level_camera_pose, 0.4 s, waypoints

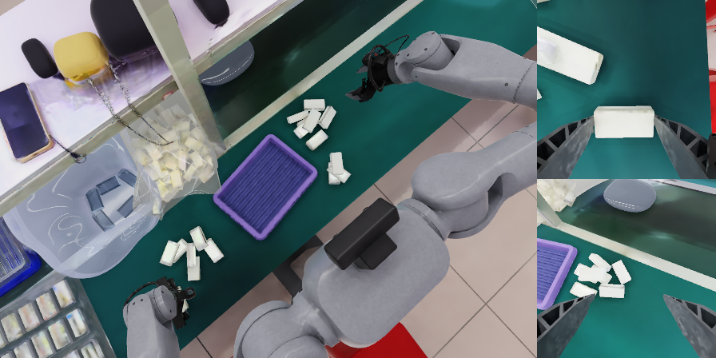R 252 898 504, -48 84 24, 46 1 89, 82. L -266 1067 -112, 0 100 1, 46 0 -89, 68. Camera 1089, 0 97 23, 100 0 0
R563724376452584524546501589082 L434767222500600501546500411068

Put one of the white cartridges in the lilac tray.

L433764222500600500546499411058
